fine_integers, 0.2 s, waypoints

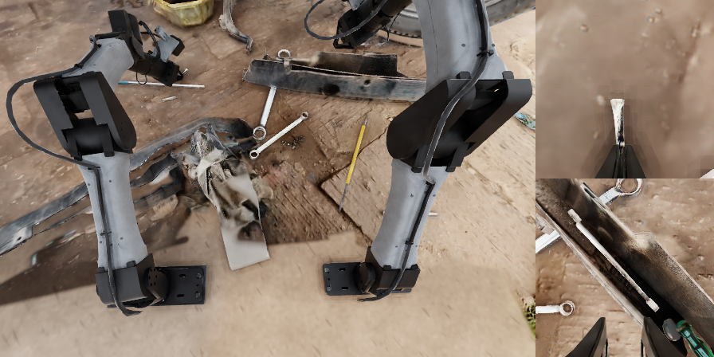R 539 -198 205, 40 26 -88, 62 -78 5, 23. L 625 265 14, 48 -34 -81, -58 -82 0, 4. Camera 55 1 598, 33 -3 -94, -3 -100 2
53868,-19789,20536,-27683,-9803,-7282,2304,62457,26484,1396,26853,-8548,8750,395

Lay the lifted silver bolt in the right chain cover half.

52222,-18304,23400,-27746,-5873,-6937,2410,61887,26389,1834,26935,-8480,8284,0
